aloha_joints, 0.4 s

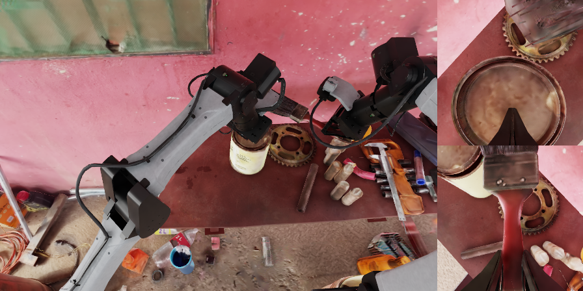R joints -2 94 90 -68 -21 -47, 359 -266 203, 30 34 -89, 75 -67 -1, 20. L joints -46 144 154 -76 0 0, 394 -90 154, 29 -28 -92, -71 -70 -1, 0. Camera -2 17 693, 55 -3 -83, -6 -100 0
[-0.797, 2.509, 2.681, -1.330, -0.007, 0.003, 0.00, -0.043, 1.638, 1.565, -1.189, -0.358, -0.827, 0.20]

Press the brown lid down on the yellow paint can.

[-0.796, 2.540, 2.665, -1.329, -0.005, 0.003, 0.00, -0.043, 1.638, 1.565, -1.189, -0.358, -0.827, 0.09]
